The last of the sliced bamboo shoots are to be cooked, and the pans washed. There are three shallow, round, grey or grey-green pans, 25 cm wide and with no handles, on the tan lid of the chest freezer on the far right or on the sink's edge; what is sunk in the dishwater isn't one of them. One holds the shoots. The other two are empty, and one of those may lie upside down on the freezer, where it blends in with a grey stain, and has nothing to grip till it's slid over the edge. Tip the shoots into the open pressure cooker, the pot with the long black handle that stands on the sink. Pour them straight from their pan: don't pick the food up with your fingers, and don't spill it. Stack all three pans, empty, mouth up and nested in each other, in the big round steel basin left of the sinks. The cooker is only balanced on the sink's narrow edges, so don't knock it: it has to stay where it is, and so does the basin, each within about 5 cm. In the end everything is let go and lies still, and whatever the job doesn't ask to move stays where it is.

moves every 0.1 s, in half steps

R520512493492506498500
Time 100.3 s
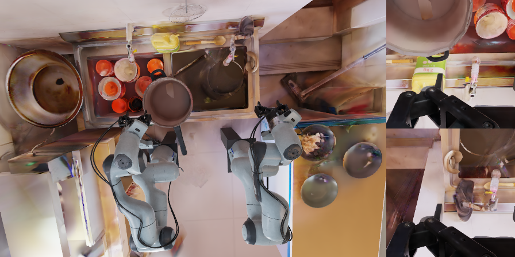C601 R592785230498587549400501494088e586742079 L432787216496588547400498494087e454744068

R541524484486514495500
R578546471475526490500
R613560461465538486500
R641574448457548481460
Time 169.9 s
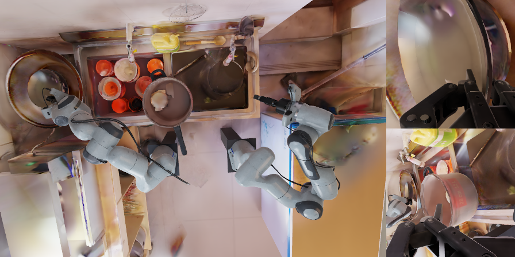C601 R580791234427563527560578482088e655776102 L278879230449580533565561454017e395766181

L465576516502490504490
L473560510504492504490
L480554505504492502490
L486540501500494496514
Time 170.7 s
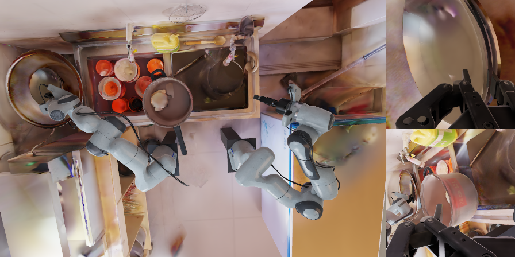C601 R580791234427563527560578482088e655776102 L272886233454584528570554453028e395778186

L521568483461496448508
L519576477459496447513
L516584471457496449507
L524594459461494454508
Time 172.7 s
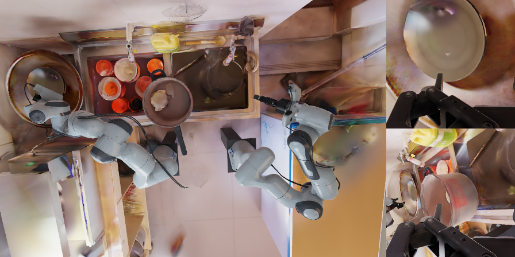C601 R580791234427563527560578482088e655776102 L282854227464591519576541450088e410753186

L555556459493500488500
L548556463493500490500
L546556465493500490500
L540548468495498490500
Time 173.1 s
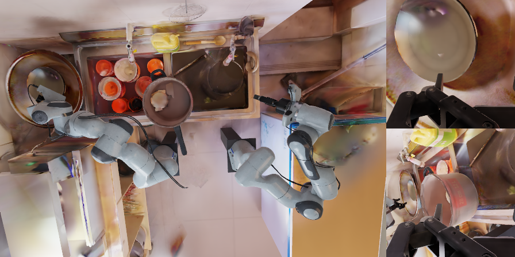C601 R580791234427563527560578482088e655776102 L286858225466592518577538449087e411753186

L530534476496498492500
L515518483
L504504492
L500496498
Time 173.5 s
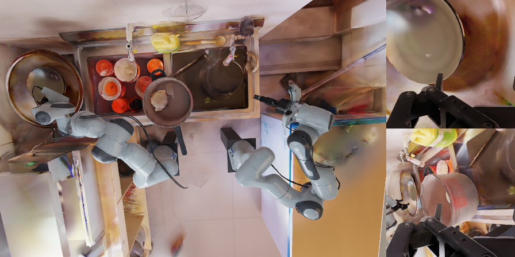C601 R580791234427563527560578482088e655776102 L289862222468594516578535449087e412753186

L498494502
L498496502
hold
hold
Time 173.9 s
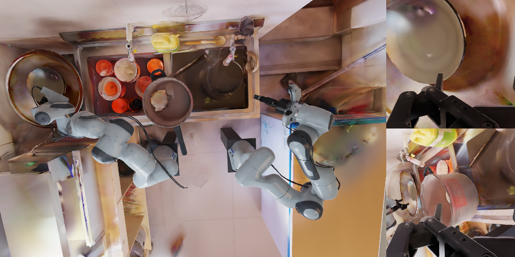C601 R580791234427563527560578482088e655776102 L289861223468593516578536449087e412752186

hold
hold
hold
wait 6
L496502500
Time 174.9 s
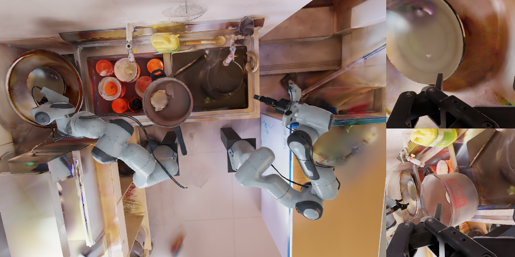C601 R579791234427563527560578482088e655776102 L289861222469594516579535449087e412752186

L496502500
L496502500
L496502500
L496502500
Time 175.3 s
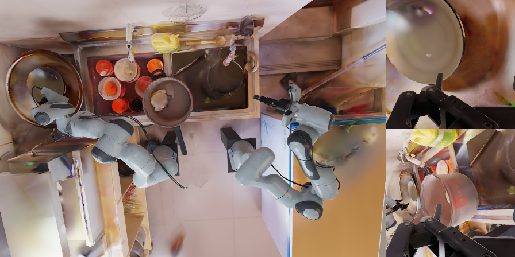C601 R579791234427563527560578482088e655776102 L289861222469594516579535449087e412752186

L496502502
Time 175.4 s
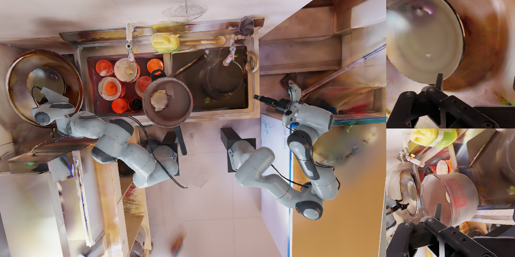C601 R579791234427563527560578482088e655776102 L289861222469594516579535449087e412752186

done
